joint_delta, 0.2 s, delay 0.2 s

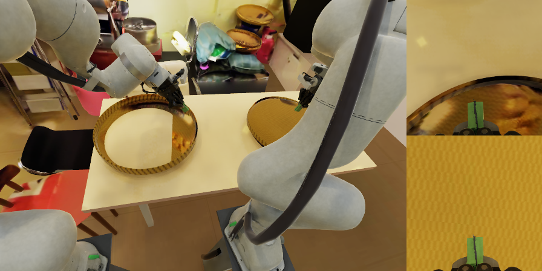R joints -33 22 -16 -107 19 115 -146, 423 -669 155, 1 30 -96, 100 -4 0, 0. L joints -4 24 -26 -116 -46 135 114, 480 -127 157, -21 -63 -75, -95 30 1, 0. Camera -107 -3 713, 60 -23 -77, -23 -97 11

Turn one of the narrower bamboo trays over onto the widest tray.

R457579497625495453469500 L455589487596494520480501
